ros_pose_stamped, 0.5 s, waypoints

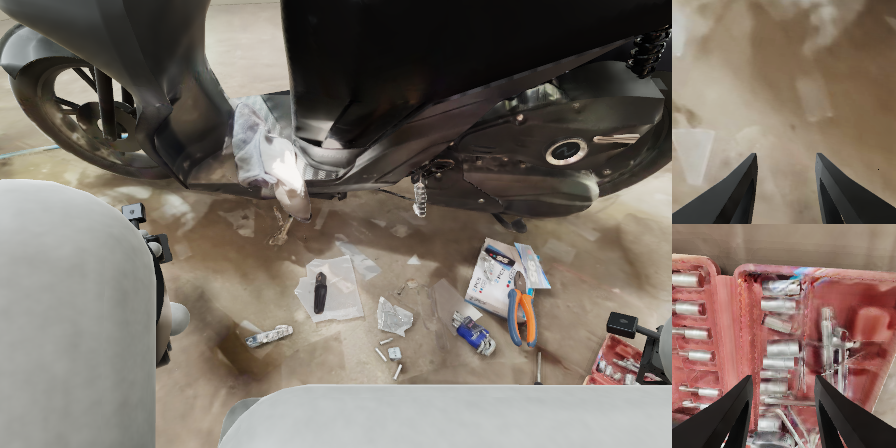R 314 -561 67, 0 -1 -100, 75 -66 1, 39. L 583 507 121, 65 27 -71, 35 -93 -4, 36. Base. Camera 63 60 753, 70 0 -72, 0 -100 0
right_pose: {position: {x: 0.3136, y: -0.5608, z: 0.0669}, orientation: {x: 0.911, y: 0.412, z: -0.004, w: 0.006}}
right_gripper: {position: 0.0391}
left_pose: {position: {x: 0.5834, y: 0.5073, z: 0.1211}, orientation: {x: -0.911, y: -0.160, z: -0.372, w: 0.085}}
left_gripper: {position: 0.0359}
base: {forward: 0.0000, left: 0.0000, turn_left: 0.000}

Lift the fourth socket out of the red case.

right_pose: {position: {x: 0.3169, y: -0.5604, z: 0.0509}, orientation: {x: 0.912, y: 0.411, z: -0.001, w: 0.006}}
right_gripper: {position: 0.0389}
left_pose: {position: {x: 0.6040, y: 0.5085, z: 0.1401}, orientation: {x: -0.897, y: -0.150, z: -0.406, w: 0.092}}
left_gripper: {position: 0.0354}
base: {forward: -0.0001, left: 0.0000, turn_left: 0.000}
